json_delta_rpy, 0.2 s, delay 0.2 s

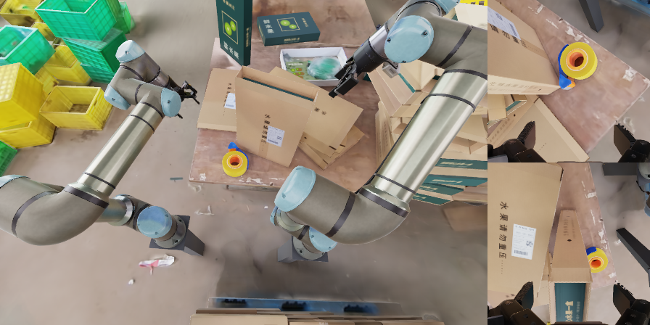R 410 -290 847, 13 35 -93, -94 34 0, 88. L 435 238 657, 10 -39 -91, -61 70 -37, 88. Camera -170 -31 1363, 47 3 -88, 7 -100 0

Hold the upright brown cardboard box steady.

{"left": {"position": {"x": 18.2, "y": -30.3, "z": -12.5}, "rotation": {"roll": -4.0, "pitch": 12.1, "yaw": 8.3}}}
